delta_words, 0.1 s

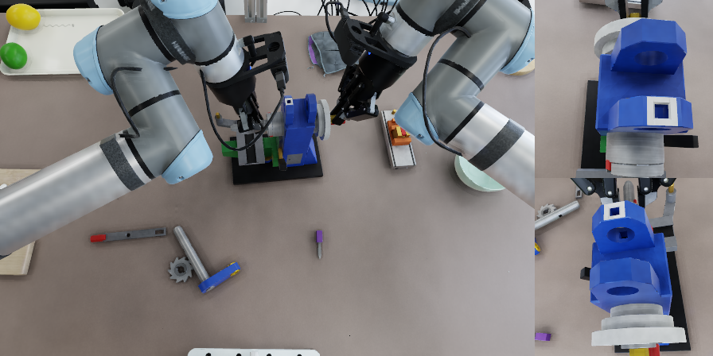R 149 596 349, -40 89 -23, -9 21 97, 16. L -10 596 331, 31 95 -7, 11 -11 -99, 22. Camera 774, 1 94 34, 100 -1 0

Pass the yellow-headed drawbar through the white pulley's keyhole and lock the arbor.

R right 0 tipaway 0 close 10 L left 2 tipaway 0 close 16
